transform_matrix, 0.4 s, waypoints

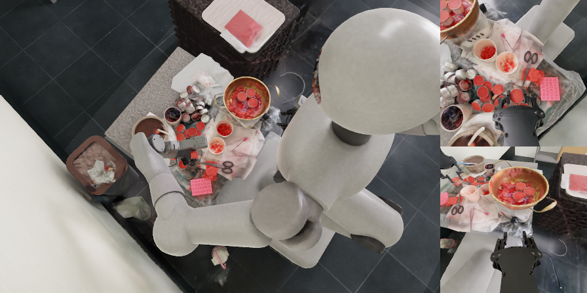R 132 -183 68, 76 20 -62, 24 -97 -1, 44. L 346 145 63, -36 -36 -86, -71 70 0, 35. Camera 110 317 1243, 14 -21 -97, -83 -56 1
right matrix: 0.600 0.244 0.762 0.132 0.145 -0.970 0.197 -0.183 0.787 -0.007 -0.617 0.068; gripper: 0.044
left matrix: -0.604 -0.713 -0.357 0.346 -0.614 0.701 -0.363 0.145 0.509 -0.001 -0.861 0.063; gripper: 0.035

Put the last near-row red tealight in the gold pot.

right matrix: 0.622 0.193 0.759 0.138 0.112 -0.981 0.158 -0.179 0.775 -0.013 -0.631 0.065; gripper: 0.042
left matrix: -0.579 -0.741 -0.339 0.347 -0.640 0.671 -0.373 0.140 0.504 0.001 -0.864 0.085; gripper: 0.020
